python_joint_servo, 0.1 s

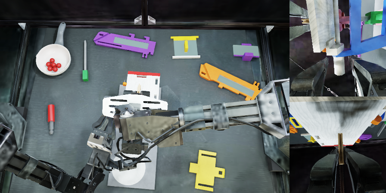R joints 4 26 -18 -34 88 -77, 85 7 182, 57 -3 -82, 6 100 0, 8. L joints -27 32 27 82 94 -59, 48 86 132, 95 -31 0, 0 1 -100, 36. Camera -173 -23 868, 35 2 -94, 2 -100 -1
right.servo_j([0.078, 0.459, -0.318, -0.602, 1.528, -1.350])
right.gripper.move(0.008)
left.servo_j([-0.469, 0.562, 0.478, 1.431, 1.645, -1.031])
left.gripper.move(0.036)

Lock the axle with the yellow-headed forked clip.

right.gripper.move(0.000)
left.servo_j([-0.486, 0.568, 0.470, 1.416, 1.656, -1.029])
